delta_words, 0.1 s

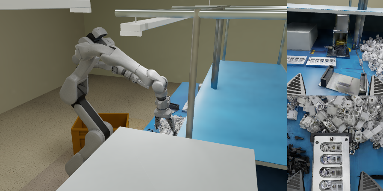R 137 753 1438, 13 97 22, 92 -3 -40, 99. L 57 649 2027, 87 36 -33, -34 -2 -94, 119. Camera 848, 0 34 94, 100 0 0

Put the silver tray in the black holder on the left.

R left 1 down 1 near 2 tipaway 0 open 1
